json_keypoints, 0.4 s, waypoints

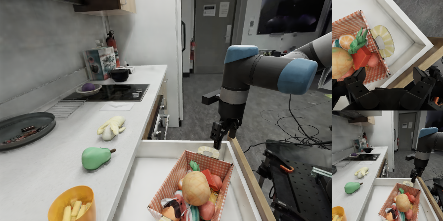R 374 -20 211, 3 2 -100, -46 -89 -3, 85. Camera 372 459 566, 36 -81 -46, -92 -38 -5
{"arm": {"points": [370.2, -22.7, 330.6, 397.8, 26.3, 212.3, 349.7, -66.8, 209.0]}}

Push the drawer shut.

{"arm": {"points": [299.2, -88.5, 316.3, 299.5, -33.2, 197.6, 311.5, -137.5, 195.5]}}
